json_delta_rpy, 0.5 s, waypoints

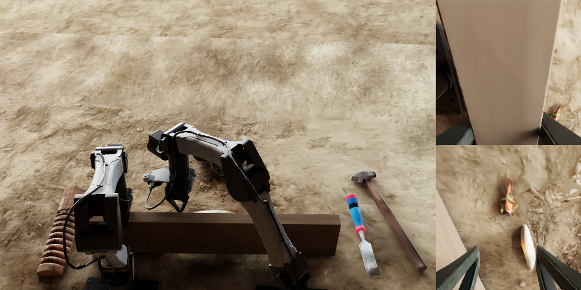R 266 93 91, -2 -2 -100, 99 -12 -2, 62. L 147 249 115, -2 1 -100, 100 4 -2, 40. Camera -841 -82 1266, 76 5 -65, 6 -100 0

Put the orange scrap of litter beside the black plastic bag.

{"right": {"position": {"x": 2.7, "y": 18.6, "z": -24.9}, "rotation": {"roll": 0.0, "pitch": 0.0, "yaw": -1.6}}, "left": {"grip": 0.00}}
